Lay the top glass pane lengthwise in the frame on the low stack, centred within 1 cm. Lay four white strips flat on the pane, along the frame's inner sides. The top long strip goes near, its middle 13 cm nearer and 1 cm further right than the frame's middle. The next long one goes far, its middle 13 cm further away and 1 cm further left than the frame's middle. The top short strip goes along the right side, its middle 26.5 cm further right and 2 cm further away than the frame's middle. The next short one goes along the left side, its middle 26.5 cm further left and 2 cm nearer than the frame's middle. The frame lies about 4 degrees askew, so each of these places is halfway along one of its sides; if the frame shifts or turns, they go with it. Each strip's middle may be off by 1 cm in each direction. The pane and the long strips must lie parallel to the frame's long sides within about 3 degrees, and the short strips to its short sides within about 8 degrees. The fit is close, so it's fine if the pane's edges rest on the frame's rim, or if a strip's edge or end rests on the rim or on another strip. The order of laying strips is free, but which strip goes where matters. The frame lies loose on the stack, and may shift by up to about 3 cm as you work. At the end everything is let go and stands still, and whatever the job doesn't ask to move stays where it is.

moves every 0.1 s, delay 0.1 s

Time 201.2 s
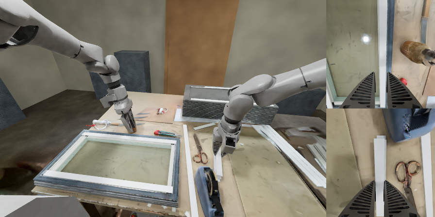C531 R566635363504599515405499532022e619511299 L457616393521598499515498599032e432486321 E500530

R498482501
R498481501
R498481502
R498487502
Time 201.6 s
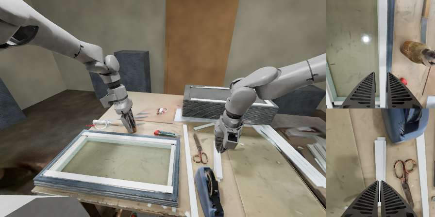C531 R566628362504599515405499532002e620508297 L457616393521598499515498599032e432486321 E500530

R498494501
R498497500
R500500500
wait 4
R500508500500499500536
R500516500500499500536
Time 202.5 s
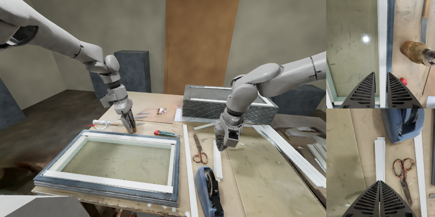C531 R566627363504599515405498532005e620508297 L457616393521598499515498599032e432486321 E500530

R501513499499500500526
R501512500500500500505
R500512501
R501513501
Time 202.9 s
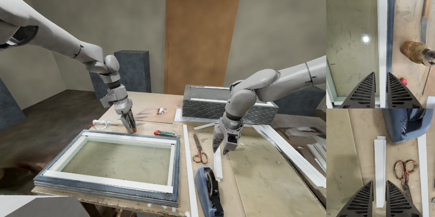C531 R566632363503599515405498531035e620510298 L457616393521598499515498599032e432486321 E500530

R501509501
R502507501
R501507501
R501507501
